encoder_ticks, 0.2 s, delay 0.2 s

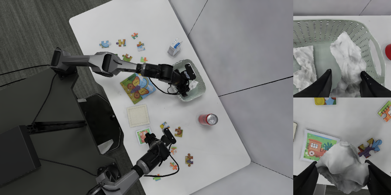R joints 12 92 -58 -2 63 0, 266 -254 111, -2 -1 -100, 21 -98 1, 61. L joints -31 152 -150 0 57 -29, 532 -57 111, 49 -33 -81, -17 -94 29, 34. Camera 275 -124 1032, 5 10 -99, 91 -40 1
2185,3095,1386,2029,2764,2050,61,1694,3773,342,2053,2692,1723,34

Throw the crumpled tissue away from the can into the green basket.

2185,3095,1386,2029,2764,2050,60,1694,3803,321,2048,2686,1717,30
